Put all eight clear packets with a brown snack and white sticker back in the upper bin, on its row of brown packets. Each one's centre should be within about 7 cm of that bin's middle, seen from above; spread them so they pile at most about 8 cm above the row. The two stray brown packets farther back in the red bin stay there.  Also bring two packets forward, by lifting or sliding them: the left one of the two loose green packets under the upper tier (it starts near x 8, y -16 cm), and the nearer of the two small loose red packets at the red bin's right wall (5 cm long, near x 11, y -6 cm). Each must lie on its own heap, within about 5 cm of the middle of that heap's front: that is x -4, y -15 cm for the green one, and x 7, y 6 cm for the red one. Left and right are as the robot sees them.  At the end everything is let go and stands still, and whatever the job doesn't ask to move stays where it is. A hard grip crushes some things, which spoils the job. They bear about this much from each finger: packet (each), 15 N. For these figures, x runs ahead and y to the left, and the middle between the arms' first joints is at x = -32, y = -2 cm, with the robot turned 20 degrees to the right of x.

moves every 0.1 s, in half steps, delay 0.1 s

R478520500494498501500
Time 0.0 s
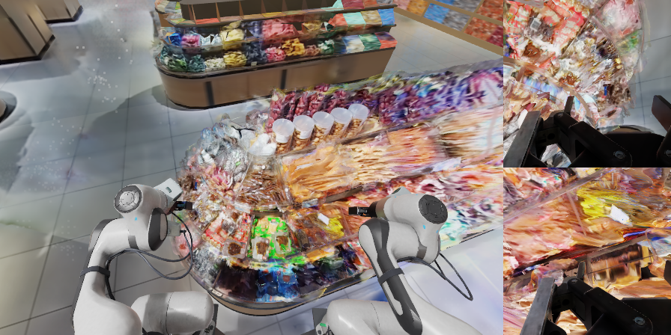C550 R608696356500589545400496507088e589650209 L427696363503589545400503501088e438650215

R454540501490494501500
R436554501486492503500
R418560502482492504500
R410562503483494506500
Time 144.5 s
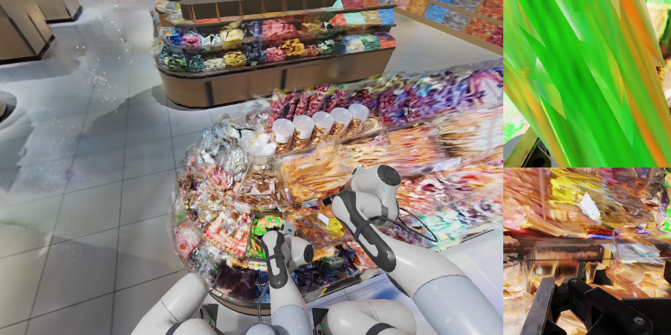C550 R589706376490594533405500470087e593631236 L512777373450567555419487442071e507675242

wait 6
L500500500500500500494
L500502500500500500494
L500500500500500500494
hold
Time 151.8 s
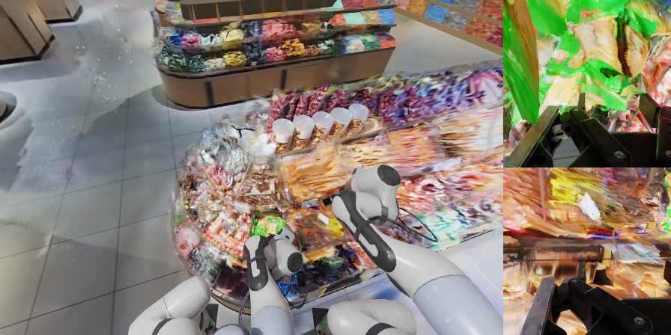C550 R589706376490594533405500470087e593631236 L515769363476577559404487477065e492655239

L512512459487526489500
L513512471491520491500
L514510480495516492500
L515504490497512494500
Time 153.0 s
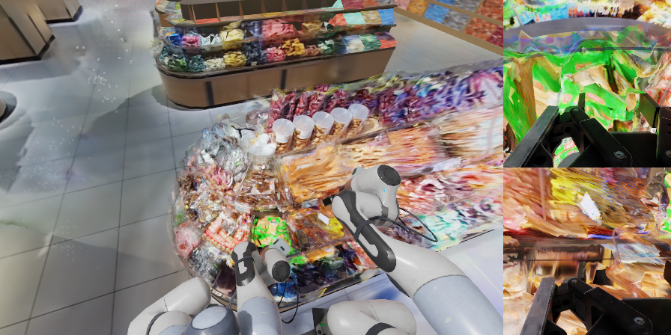C550 R589706376490594533405500470087e593631236 L515775353489583554401489496065e485646245

L514498515505498493500
L515498512505498493500
L515498512505498493500
L513498513503498494500
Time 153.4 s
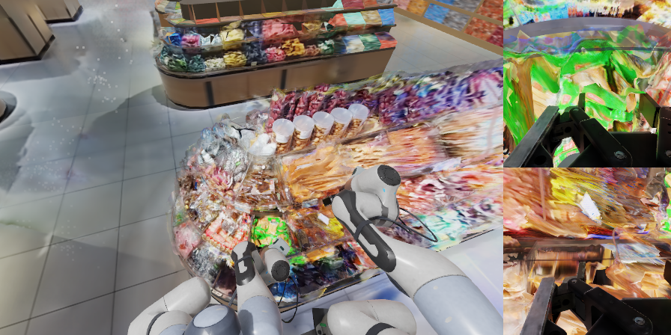C550 R589706376490594533405500470087e593631236 L515776353489583554401489496065e486646245

L511498513504498496500
L507498511
L507498507
L509498505
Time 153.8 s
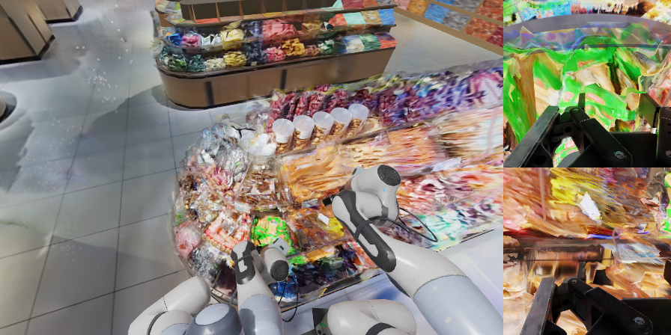C550 R589706376490594533405500470087e593631236 L516776354490583555400491496065e486646246

L506498503
L504498504
L502498504
L500498504
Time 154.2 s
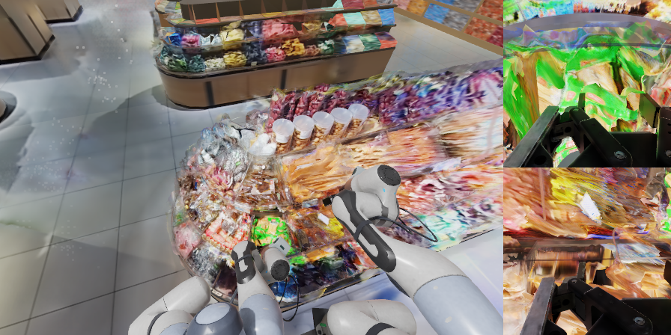C550 R589706376490594533405500470087e593631236 L517776354491583555400492496065e487646246

L500498504
L500498504
L500498504
L500498504
L500498504
L500498504
L500498504
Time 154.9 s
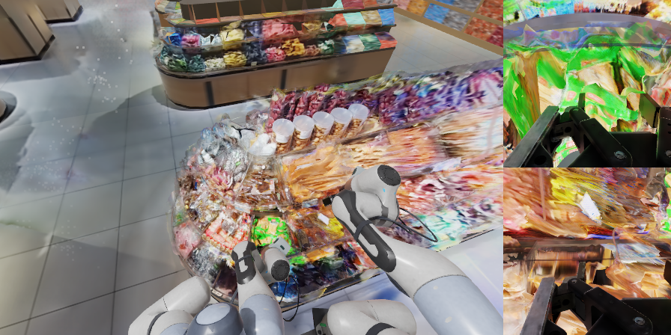C550 R589706376490594533405500470087e593631236 L517776354491583555400492495065e487646246

hold
hold
hold
hold
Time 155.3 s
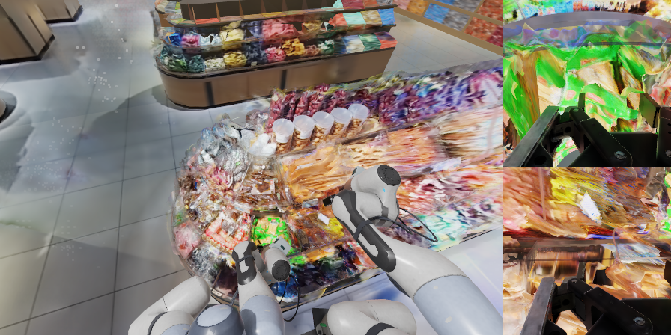C550 R589706376490594533405500470087e593631236 L517776355490583555401491495065e487647245

hold
hold
L500498498500500500516
L500498498500500500516
L500498498500500500515
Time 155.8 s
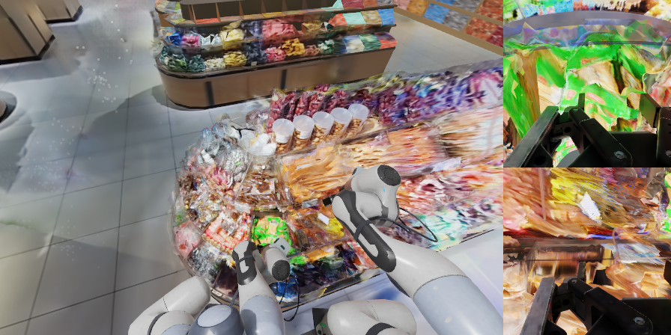C550 R589706376490594533405500470087e593631236 L517775355490582556400491495072e487647245

L494498499
L489484495
L489468493
L495442488
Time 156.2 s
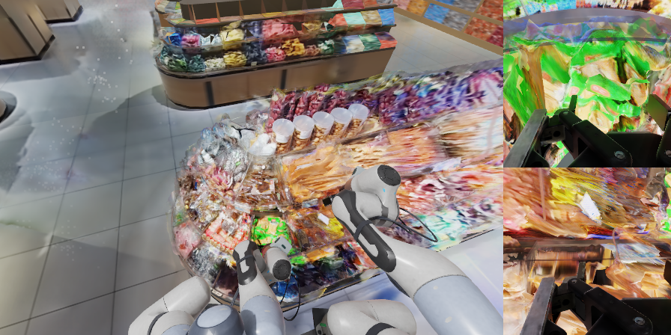C550 R589706376490594533405500470087e593631236 L518774356490582556400492495081e486647245

L500424480
L501414474
L499414470
L491444475
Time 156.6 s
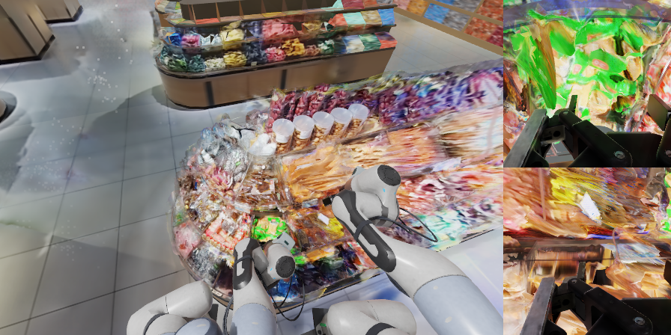C550 R589706376490594533405500470087e593631236 L520762355491582556400493494081e478644239

L484474484
L477498492
L472508499499500506500
L470510501499500506500
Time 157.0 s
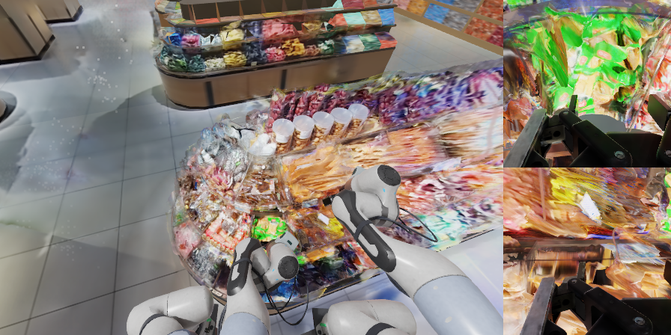C550 R589706376490594533405500470087e593631236 L522755352492582556400494495081e472642235

L476510500
L484506500
L494502499
hold
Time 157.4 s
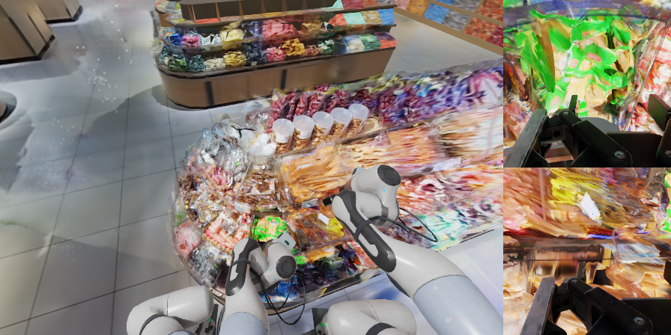C550 R589706376490594533405500470087e593631236 L518757352490582556401491495081e472643235

hold
hold
hold
hold
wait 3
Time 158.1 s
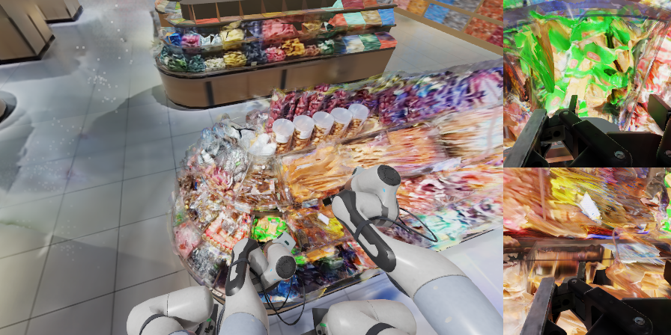C550 R589706376490594533405500470087e593631236 L519757352490583556401491495081e471643235

hold
hold
hold
hold
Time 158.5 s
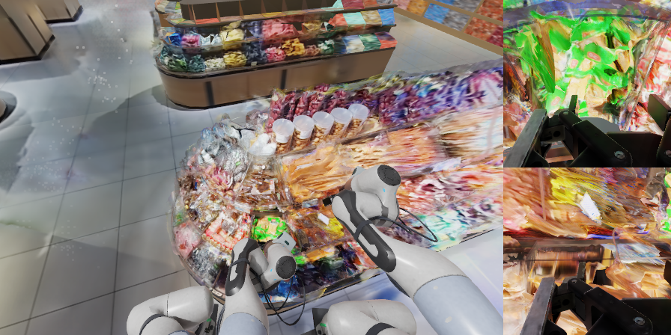C550 R589706376490594533405500470087e593631236 L519757352490582556400491495081e471642235

hold
hold
hold
hold
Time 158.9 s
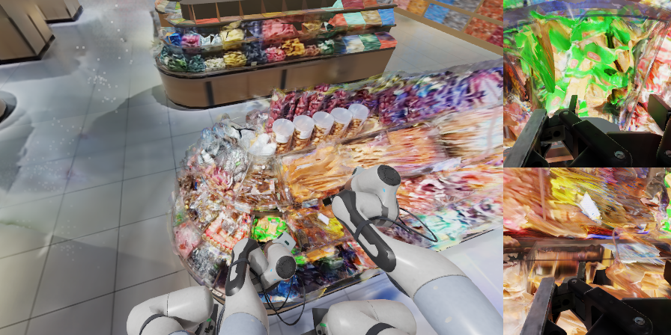C550 R589706376490594533405500470087e593631236 L519757352490582556400491495081e471642235

done
